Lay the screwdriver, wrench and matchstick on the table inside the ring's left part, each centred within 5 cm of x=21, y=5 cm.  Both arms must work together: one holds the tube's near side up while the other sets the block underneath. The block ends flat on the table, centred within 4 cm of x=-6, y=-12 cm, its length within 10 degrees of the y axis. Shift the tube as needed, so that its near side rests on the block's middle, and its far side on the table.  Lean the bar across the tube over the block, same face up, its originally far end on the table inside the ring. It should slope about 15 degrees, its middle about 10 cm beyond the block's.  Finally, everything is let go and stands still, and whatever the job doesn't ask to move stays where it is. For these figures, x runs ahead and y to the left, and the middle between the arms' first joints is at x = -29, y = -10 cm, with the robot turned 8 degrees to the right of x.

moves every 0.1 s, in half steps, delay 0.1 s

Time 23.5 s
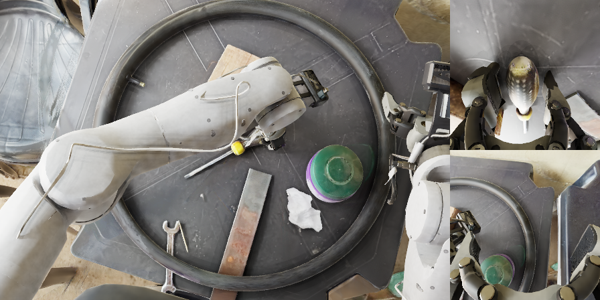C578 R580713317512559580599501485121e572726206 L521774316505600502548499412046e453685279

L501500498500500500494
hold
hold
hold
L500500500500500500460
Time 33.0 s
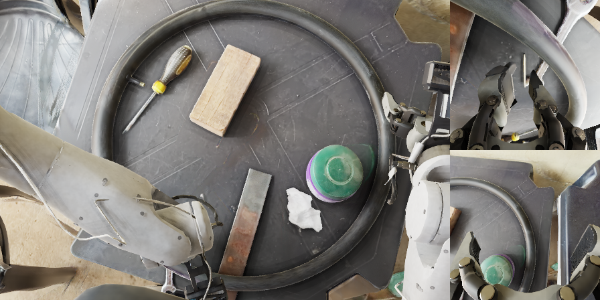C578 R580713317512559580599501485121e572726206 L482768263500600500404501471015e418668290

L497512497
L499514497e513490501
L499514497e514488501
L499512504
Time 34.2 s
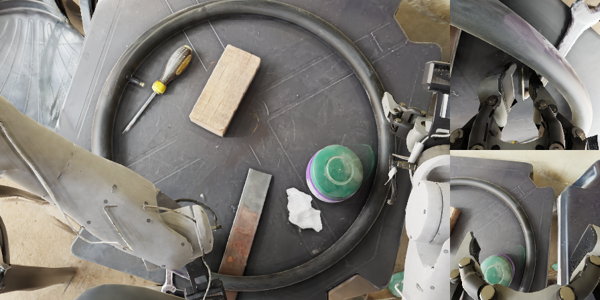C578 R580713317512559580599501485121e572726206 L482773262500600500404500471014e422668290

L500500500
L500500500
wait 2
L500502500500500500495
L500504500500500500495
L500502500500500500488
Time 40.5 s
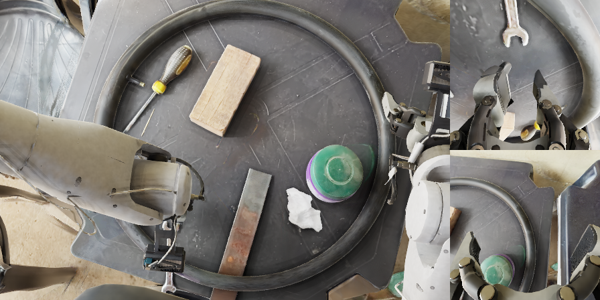C578 R580713317512559580599501485121e572726206 L475764275499600501400499505027e418649288

L519498434499492497500e546484497
L514498454e543474493
L501498486
L500498496
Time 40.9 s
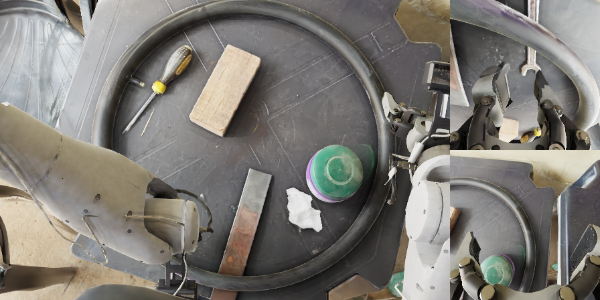C578 R580713317512559580599501485121e572726206 L478764265500600500400500502028e424648288

hold
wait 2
L501514503
L501528503
L500534500
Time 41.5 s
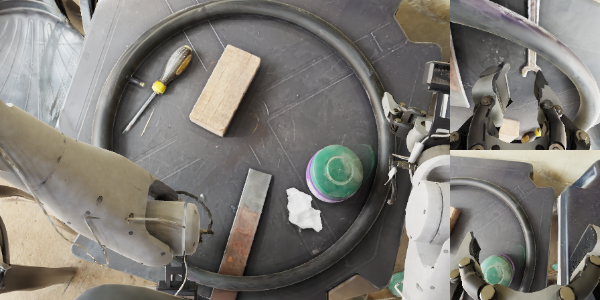C578 R580713317512559580599501485121e572726206 L478767265500600500400500502028e427649288

L499532497e524508499
L495520491e523496496
L489510489
L489502485
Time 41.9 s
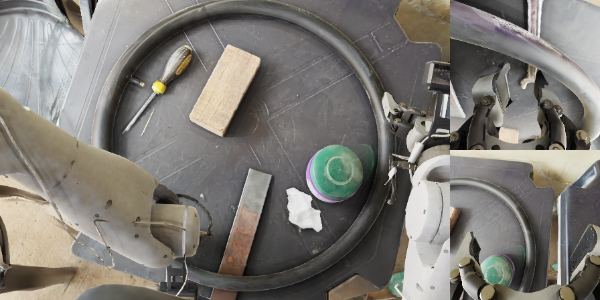C578 R580713317512559580599501485121e572726206 L477771263500600501400500502028e429650288

L488500482
L486500482
L486500482
L492504488
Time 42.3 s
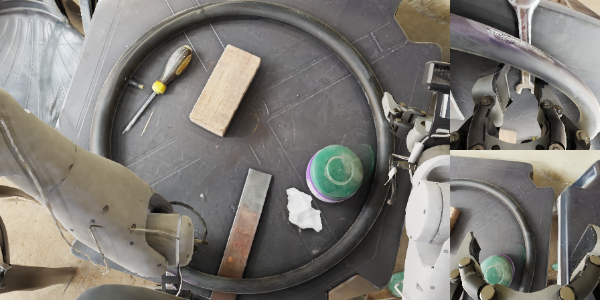C578 R580713317512559580599501485121e572726206 L475771260500600501400500502028e429650288

L496510494
L497512497
L499510497
L499508497497500501471
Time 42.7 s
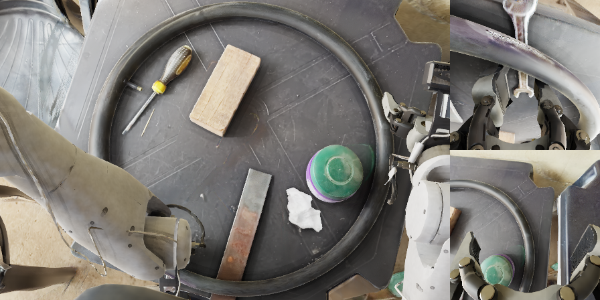C578 R580713317512559580599501485121e572726206 L475772260500600501400500502028e429651288

L499506497498500499471
L499504497500500500483
L497502497500498500489
L497502512499500502489
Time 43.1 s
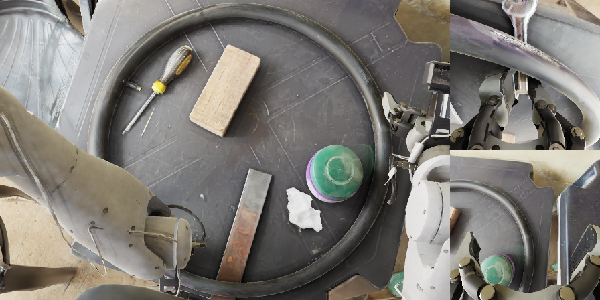C578 R580713317512559580599501485121e572726206 L475773260501600500400501502011e429651288

L498500527499500502489
L498500555
L499502575
L499498579
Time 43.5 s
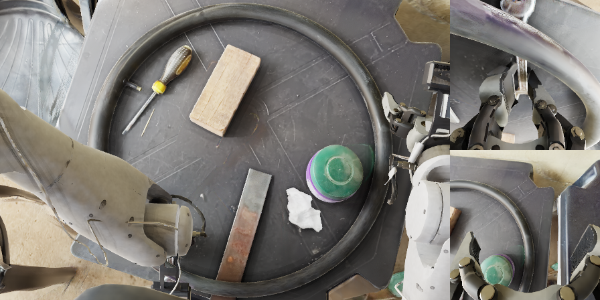C578 R580713317512559580599501485121e572726206 L475773267500600499400500503012e427650288

L499496579
L499476564e495466491
L499458551e496450488
L503458537
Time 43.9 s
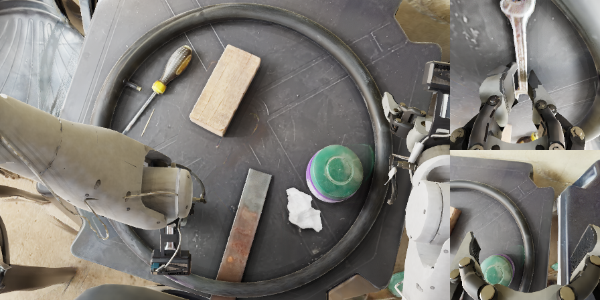C578 R580713317512559580599501485121e572726206 L475768280500600499400500502011e424645287

L502466529
L500482515
L501492509e504486495
Le506490496
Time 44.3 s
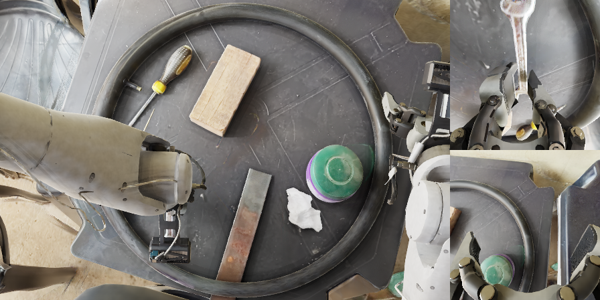C578 R580713317512559580599501485121e572726206 L475765283500600500400500502011e424641286

hold
hold
hold
L500496517498502499490
L500492534498506499490
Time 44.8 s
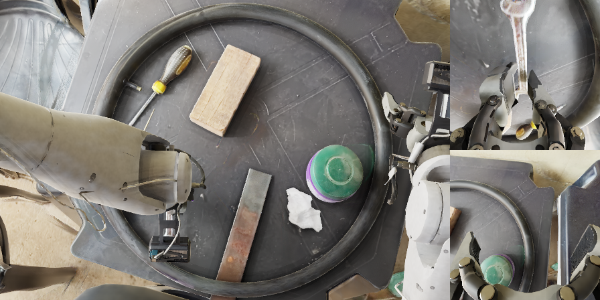C578 R580713317512559580599501485121e572726206 L475764284500600499400500504011e424640285

L497482574502516501490
L494476597502524501490e508476490
L493472616503530499490e513478490
L490470619502534501490
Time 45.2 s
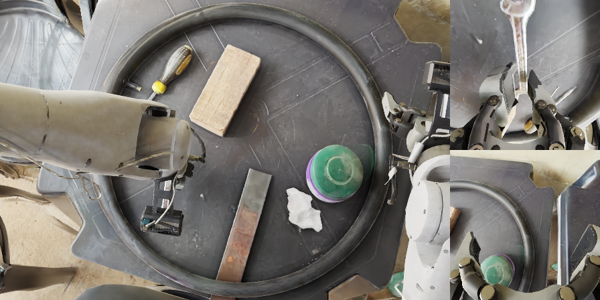C578 R580713317512559580599501485121e572726206 L474760302501600497403501523011e426638284

L490480619504532501490
L492490613504528501490
L490520591501522503490
L492542574501518503490
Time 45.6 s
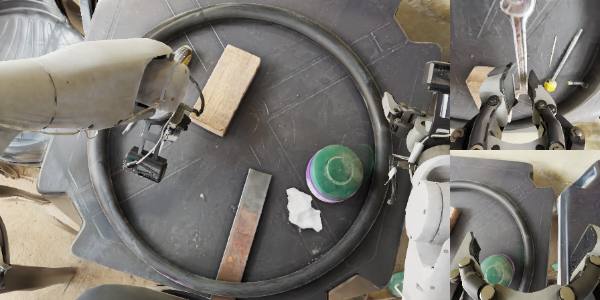C578 R580713317512559580599501485121e572726206 L473759323500600499409501542011e430642285

L493566545499508502490
L495576528
L496562509
L497540503
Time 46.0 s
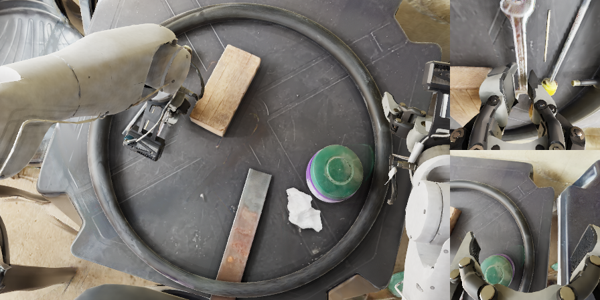C578 R580713317512559580599501485121e572726206 L473771327500600498410500544011e434650287

L499518502500502500514
L497510501500502500509
L499504502500500500507
hold
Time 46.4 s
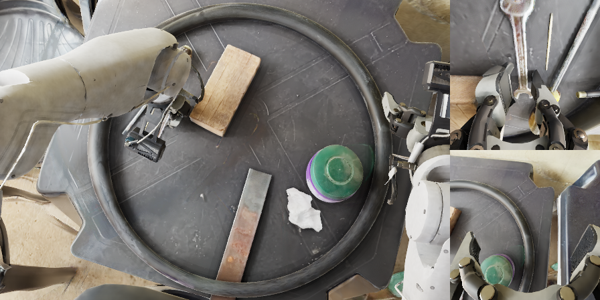C578 R580713317512559580599501485121e572726206 L473773328500600498410501544020e434653288

hold
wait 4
R488502491494496500500 L495482496
R475506482490494498500 L490466492500498500500
R452506468478486496495 L471452476502484501500
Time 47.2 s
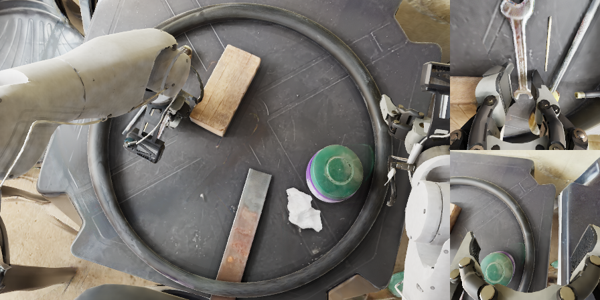C578 R577714315510562578599500487121e576722206 L472770327499600498410500544020e432650287

R434512455467482496495e629394484 L454448458502474501500
R439508446461478491492 L440456440501464498509
R454510441455478484495 L433466435501456498509
R451508444453480488492e573324528 L437472424499452497514
